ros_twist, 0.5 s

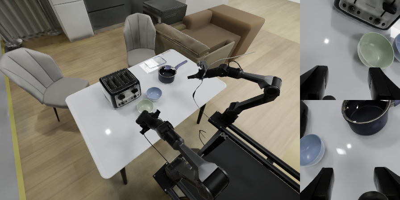R 336 -211 226, 72 15 -68, -7 -95 -29, 45. L 293 258 197, 76 -6 -65, 17 -94 29, 44. Camera -25 486 893, 47 -39 -79, -64 -77 0

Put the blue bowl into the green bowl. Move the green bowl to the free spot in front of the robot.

right_twist: {linear: {x: 0.106, y: 0.082, z: -0.017}, angular: {x: 0.05, y: 0.22, z: -0.05}}
right_gripper: {position: 0.044}
left_twist: {linear: {x: 0.077, y: -0.031, z: -0.022}, angular: {x: -0.10, y: 0.31, z: 0.07}}
left_gripper: {position: 0.043}
